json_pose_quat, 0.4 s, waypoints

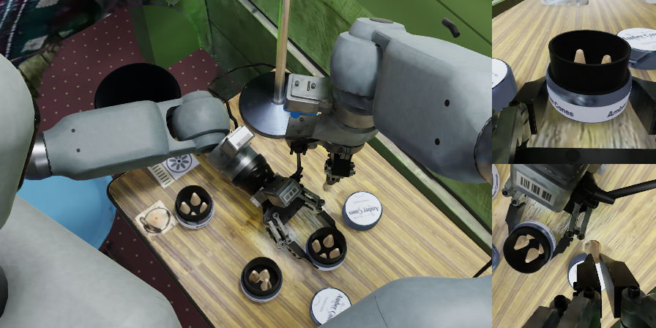R 432 -125 104, -3 1 -100, 91 42 -2, 8. L 360 -171 14, -16 -95 -27, -98 17 -1, 62. Camera 22 -237 960, 37 25 -89, 55 -83 0
{"right": {"position": [0.432, -0.125, 0.104], "rotation": [0.016, -0.538, -0.843, 0.003], "gripper": 0.008}, "left": {"position": [0.360, -0.171, 0.014], "rotation": [0.461, 0.511, -0.611, 0.391], "gripper": 0.062}}

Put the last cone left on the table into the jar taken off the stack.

{"right": {"position": [0.313, -0.136, 0.114], "rotation": [0.044, -0.442, -0.896, 0.016], "gripper": 0.001}, "left": {"gripper": 0.055}}
